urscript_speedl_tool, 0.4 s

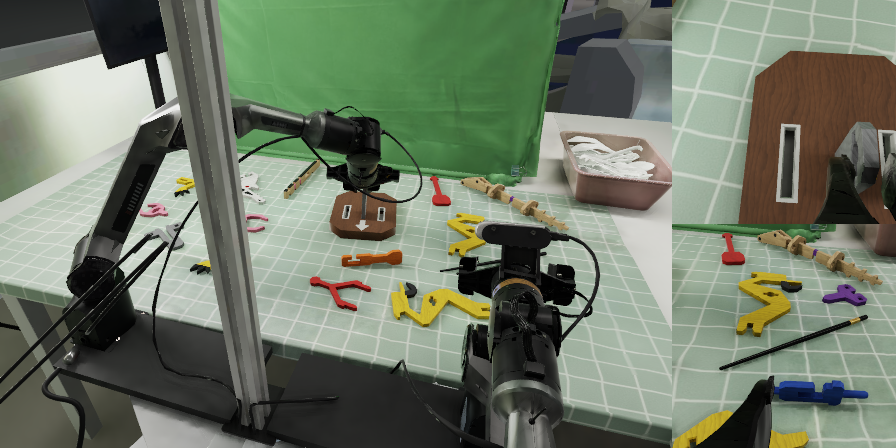R 264 402 510, 32 34 88, 95 -12 -30, 100. L 57 427 829, 5 71 70, 100 1 -8, 22. Camera 531, 0 54 84, 100 0 0

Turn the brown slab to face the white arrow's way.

speedl(in_tool([0.000, 0.000, 0.000, 0.00, 0.00, 0.00]), a=5) # right
rq_move(0) # right
speedl(in_tool([0.000, -0.004, 0.000, 0.00, 0.00, 0.00]), a=5) # left
rq_move(198) # left
